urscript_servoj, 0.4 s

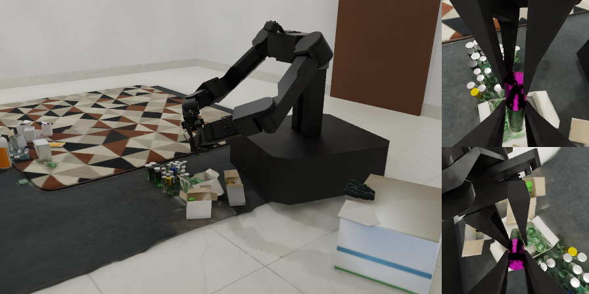R joints -40 23 55 -75 -54 34 54, 446 -22 260, 6 63 -78, 94 -30 -17, 18. L joints 52 -24 -81 61 37 -45 -2, 448 4 229, 0 -82 -58, -100 0 -1, 22. Camera 954 1681 879, -33 -88 -34, -94 35 0
servoj([-0.6968, 0.4072, 0.9540, -1.3107, -0.9377, 0.5905, 0.9417]) # right
rq_move(209) # right
servoj([0.9059, -0.4205, -1.4103, 1.0666, 0.6469, -0.7856, -0.0399]) # left
rq_move(199) # left

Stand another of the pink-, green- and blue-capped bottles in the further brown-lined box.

servoj([-0.6749, 0.4290, 0.9507, -1.3192, -0.8970, 0.6323, 0.8482]) # right
rq_move(159) # right
servoj([0.8986, -0.4187, -1.4077, 1.0518, 0.6283, -0.7915, 0.0233]) # left
rq_move(228) # left
